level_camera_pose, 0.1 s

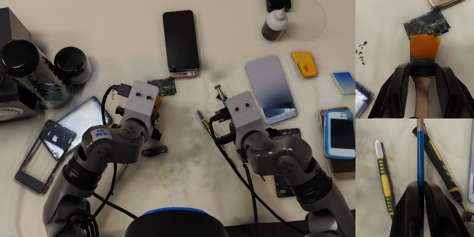R 117 912 165, -21 85 49, 93 1 38, 6. L -62 914 196, 17 82 55, 95 0 -31, 26. Camera 958, 0 98 19, 100 0 0
R529728291479585549593501538006 L485729299517582555595500469026

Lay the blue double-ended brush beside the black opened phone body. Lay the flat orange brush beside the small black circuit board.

R532729290479585548592501539000 L486730294520582553593500464019
